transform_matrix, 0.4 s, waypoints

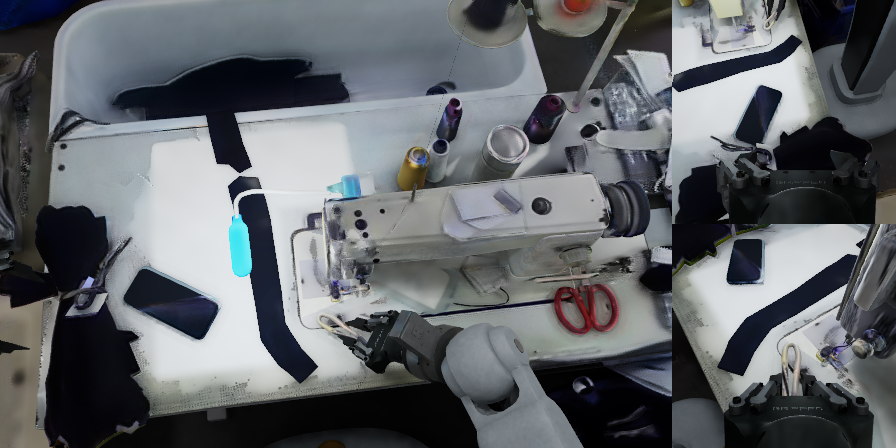R 298 -40 35, 37 53 -76, 82 -57 0, 23. L 331 373 216, -7 -41 -91, -98 18 0, 89. Camera 90 -1 1075, 35 -4 -94, -11 -99 0
right matrix: 0.437 0.821 0.368 0.298 0.628 -0.571 0.529 -0.040 0.644 0.000 -0.765 0.035; gripper: 0.023
left matrix: -0.166 -0.984 -0.072 0.331 -0.892 0.181 -0.415 0.373 0.421 -0.005 -0.907 0.216; gripper: 0.089

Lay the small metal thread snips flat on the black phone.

right matrix: 0.339 0.862 0.377 0.280 0.565 -0.506 0.652 -0.012 0.753 -0.008 -0.659 0.049; gripper: 0.006
